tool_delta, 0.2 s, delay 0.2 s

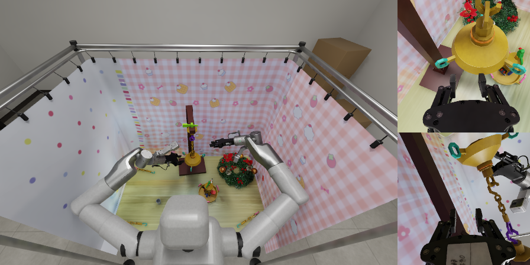R 94 753 618, -90 40 17, -33 -38 -86, 30. L -108 835 563, 66 61 43, 51 6 -86, 34. Camera 1173, 1 72 69, 100 -1 0

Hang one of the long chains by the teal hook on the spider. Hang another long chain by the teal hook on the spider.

R518472489501494502501 L452469502495487509498
